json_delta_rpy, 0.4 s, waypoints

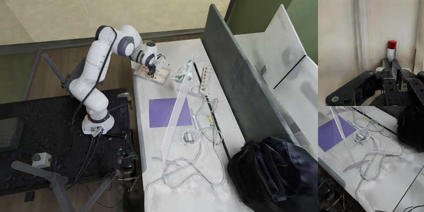R 412 425 19, 0 0 -100, -61 -79 0, 10. Camera 290 -609 1185, 9 52 -85, 98 -17 0

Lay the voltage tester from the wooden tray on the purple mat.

{"arm": {"position": {"x": -1.8, "y": -0.9, "z": 27.7}, "rotation": {"roll": 0.1, "pitch": 0.1, "yaw": -0.2}, "grip": 0.00}}
